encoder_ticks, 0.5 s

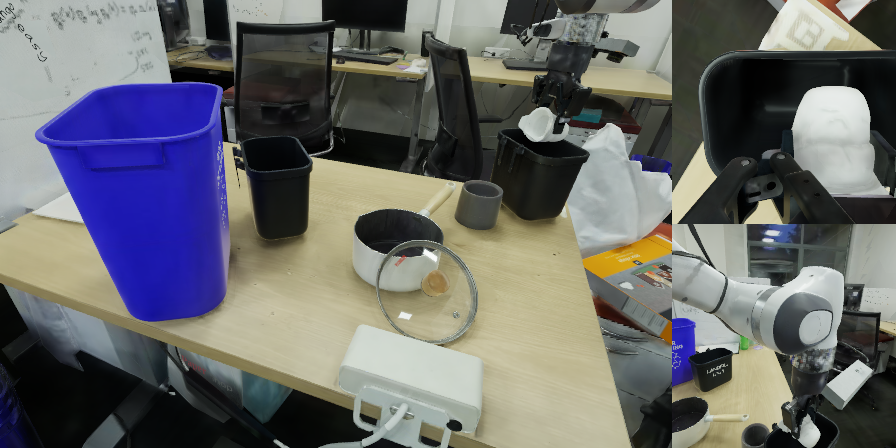R joints -42 39 12 -80 -8 116 -93, 601 -393 205, -2 2 -100, -89 46 2, 56. Camera 259 506 465, 64 -55 -53, -64 -77 2
1567,2488,2185,1135,1960,3373,995,56

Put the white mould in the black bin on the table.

1576,2566,2170,1120,1944,3479,999,16
